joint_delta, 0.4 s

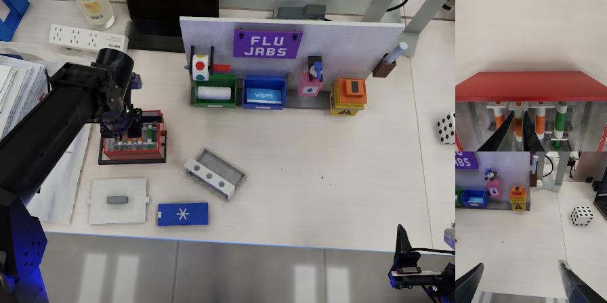R joints -1 25 34 -36 -6 -4, 233 -295 208, 87 7 -50, 9 -100 1, 83. L joints -11 124 99 -58 -1 -14, 434 235 34, 8 1 -100, 9 -100 0, 9. Camera 162 13 759, 31 1 -95, 5 -100 1

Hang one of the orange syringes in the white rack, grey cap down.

R500500500500500500501 L498403484492537524491
